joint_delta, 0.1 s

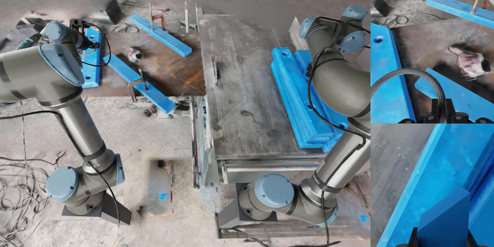R joints -107 -115 -76 -81 90 -49, 596 -693 216, 0 0 -100, 54 -84 0, 51. L joints -66 -111 -103 -19 70 25, 743 452 214, 67 -10 -73, -15 -99 0, 11. Camera -188 -46 955, 52 -1 -85, 2 -100 2

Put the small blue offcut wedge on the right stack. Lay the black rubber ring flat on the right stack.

R455418631451499476460 L464541500431449577489
